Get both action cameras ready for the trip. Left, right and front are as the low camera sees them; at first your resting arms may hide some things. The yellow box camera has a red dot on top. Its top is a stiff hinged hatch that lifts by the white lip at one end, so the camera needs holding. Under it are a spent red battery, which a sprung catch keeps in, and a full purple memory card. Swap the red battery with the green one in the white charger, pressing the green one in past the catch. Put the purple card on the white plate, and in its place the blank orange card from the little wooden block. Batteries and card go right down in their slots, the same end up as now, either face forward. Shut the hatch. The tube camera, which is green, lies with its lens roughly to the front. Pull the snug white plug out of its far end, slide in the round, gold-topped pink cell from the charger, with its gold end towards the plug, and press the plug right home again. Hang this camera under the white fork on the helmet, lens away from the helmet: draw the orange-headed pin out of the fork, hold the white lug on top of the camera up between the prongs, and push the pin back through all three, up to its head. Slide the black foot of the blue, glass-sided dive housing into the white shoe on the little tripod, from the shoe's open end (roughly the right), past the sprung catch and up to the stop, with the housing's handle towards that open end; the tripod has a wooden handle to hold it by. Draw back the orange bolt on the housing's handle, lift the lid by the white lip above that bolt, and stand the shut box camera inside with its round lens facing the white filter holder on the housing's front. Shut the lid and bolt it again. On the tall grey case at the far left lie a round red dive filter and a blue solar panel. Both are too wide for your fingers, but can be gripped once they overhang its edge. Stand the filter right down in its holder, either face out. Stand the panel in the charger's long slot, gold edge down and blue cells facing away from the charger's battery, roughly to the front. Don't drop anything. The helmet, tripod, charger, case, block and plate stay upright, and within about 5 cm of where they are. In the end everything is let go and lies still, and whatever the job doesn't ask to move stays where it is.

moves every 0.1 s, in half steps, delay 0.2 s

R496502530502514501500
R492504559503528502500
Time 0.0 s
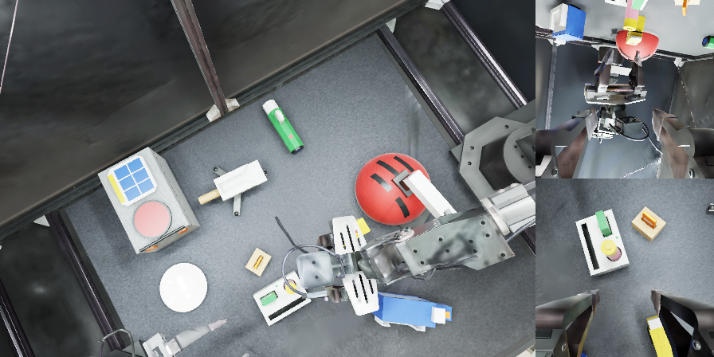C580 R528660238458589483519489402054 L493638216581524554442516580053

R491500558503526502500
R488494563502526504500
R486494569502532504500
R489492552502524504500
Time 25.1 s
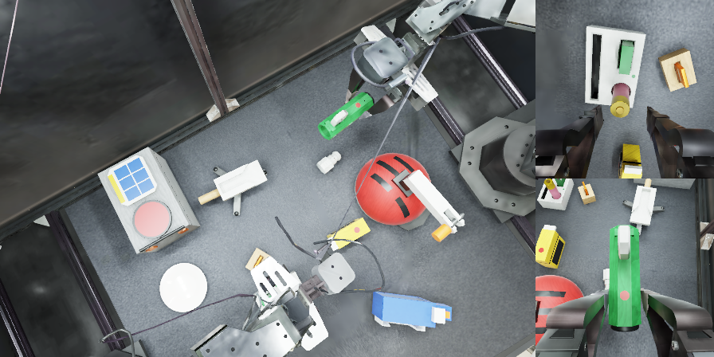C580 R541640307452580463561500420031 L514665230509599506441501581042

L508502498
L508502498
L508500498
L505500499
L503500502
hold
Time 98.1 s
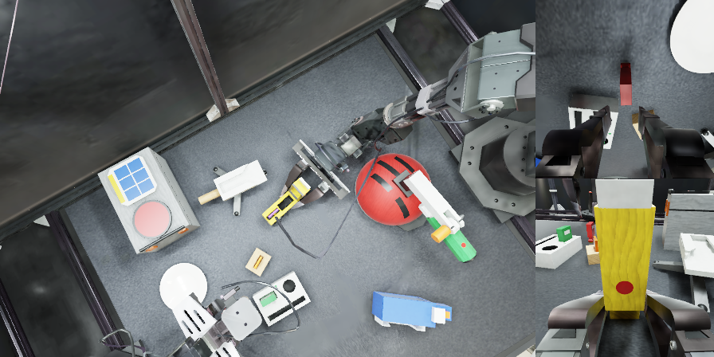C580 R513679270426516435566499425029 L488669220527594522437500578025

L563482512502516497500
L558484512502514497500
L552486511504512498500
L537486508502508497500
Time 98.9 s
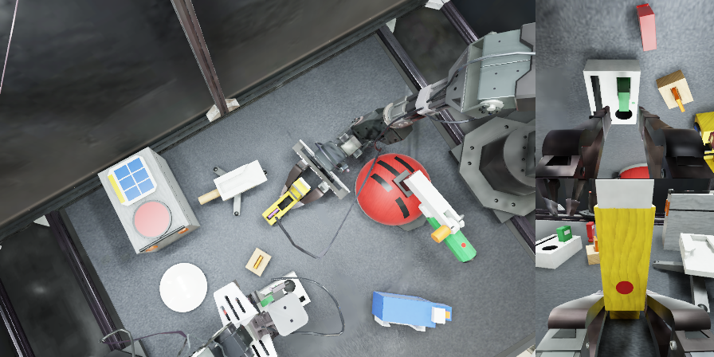C580 R513679270426516435566499425029 L504666223530594517450500587025

L511506505504504498500
L510508503
L508508502
L504504500
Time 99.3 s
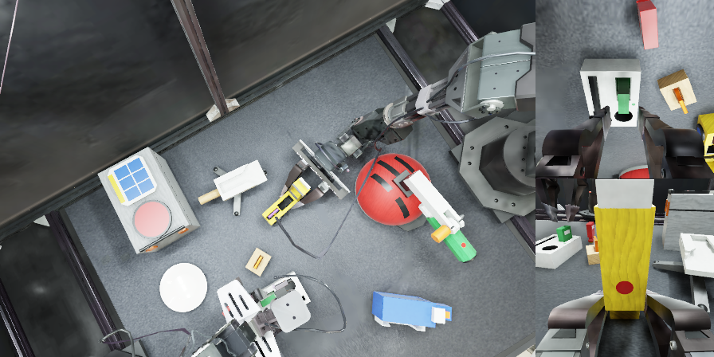C580 R513679270426516435566499425029 L505669224530594517451500587025

hold
hold
hold
hold
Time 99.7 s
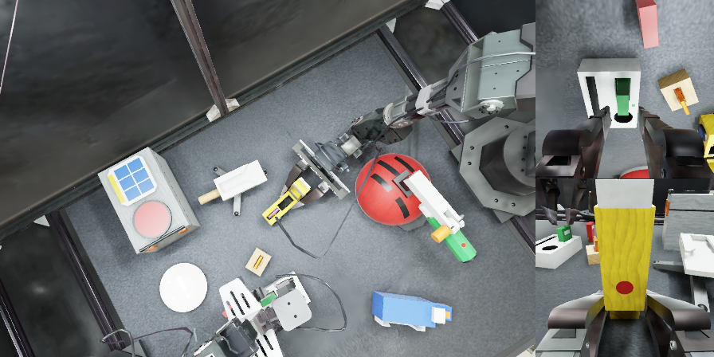C580 R513679270426516435566499425029 L505670224531593518451499587025

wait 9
L498508499
L500514500497500501500
L500518500
L497522501
L495522501
L495524501499496502500
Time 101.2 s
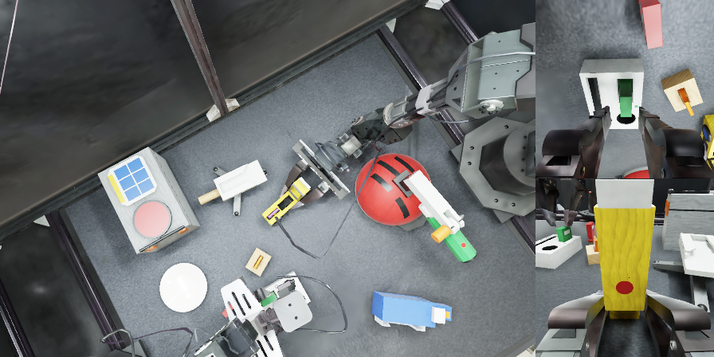C580 R513679270426516435566499425029 L506671223532593517453500588025

L495520501
L496512502
L495510501
L495508501
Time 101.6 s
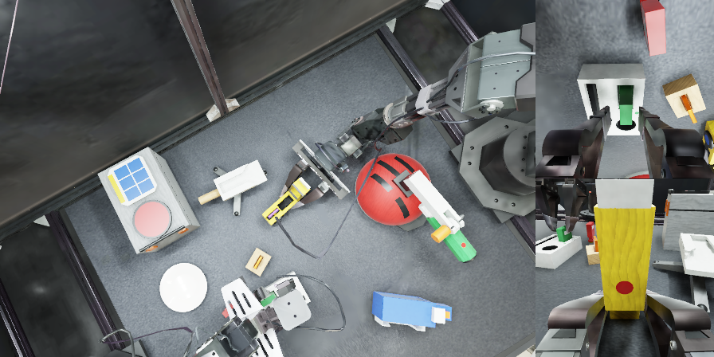C580 R513679270426516435566499425029 L506673223532593518452500588025

L495508501
L495508501
L497506501
hold
hold
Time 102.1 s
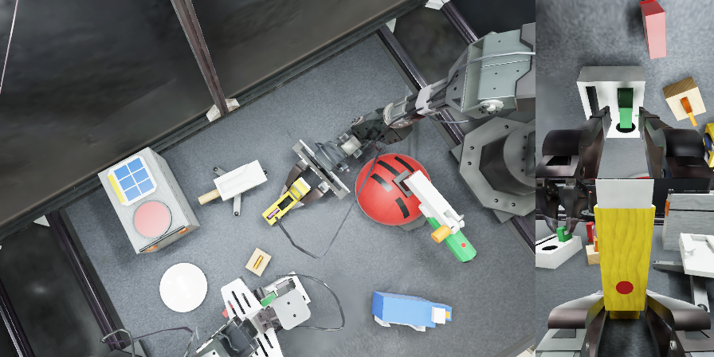C580 R513679270426516435566499425029 L506674223531593517452500588025

hold
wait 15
L504496505501500498475
L507490507501500498475
L507466507502502497488
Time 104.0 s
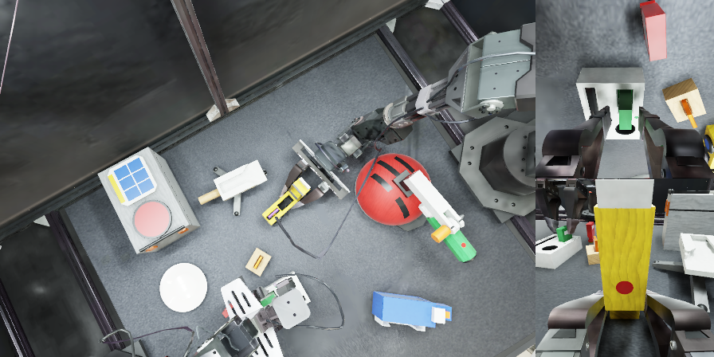C580 R513679270426516435566499425030 L505674223531594517451500587025

L507442507502500497490
L514416527505498496490
L516408547505496496490
L518432570502492497490
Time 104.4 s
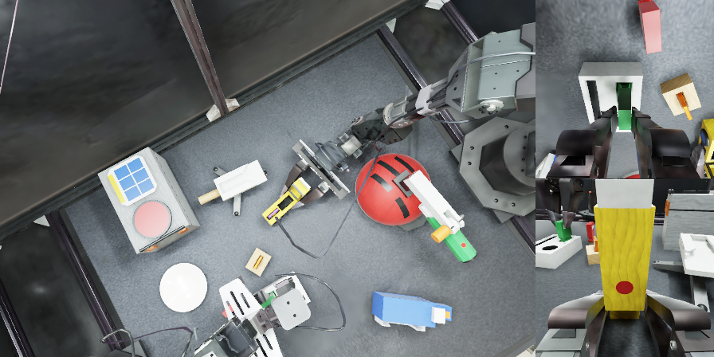C580 R513679270426516435566499425030 L505670224530594517451500587011

L518460581501490498490
L520480587500490500490
L517486557
L518484558501496498490
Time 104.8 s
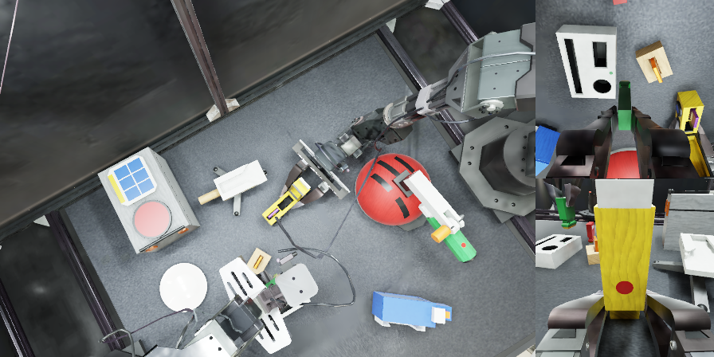C580 R513679270426516435566499425030 L507661233530594519447500585011

L524482568501494498490
L524478583502492497490
L516480562504494498490
L516480562504496498490
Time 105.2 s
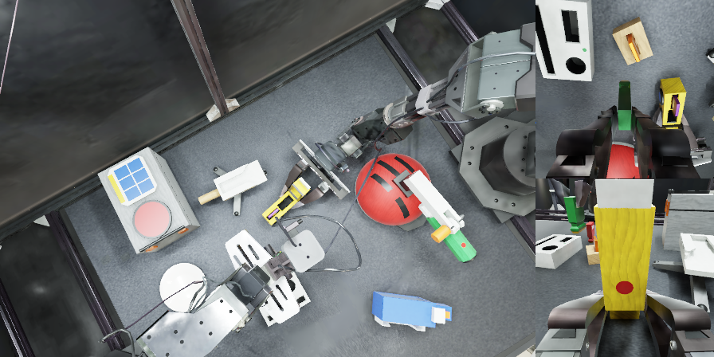C580 R513679270426516435566499425030 L509660246528594520443500582011

L521480569503494499490
L523476582503492499490
L514478562504494498490
L517484557504494498490
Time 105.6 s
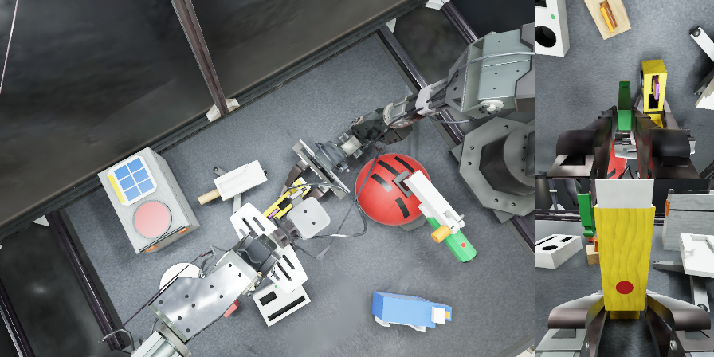C580 R513679270426516435566499425030 L512659257526594521439500579011

L518488558504496498490
L518492558504494498490
L513490548504496498490
L511496528
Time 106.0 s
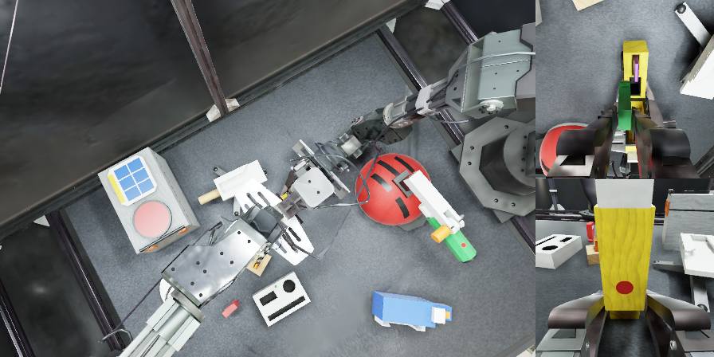C580 R513679270426516435566499425030 L513660267525594522436499577011

L509502515
L510502511
L507502507
L505506503501500498490
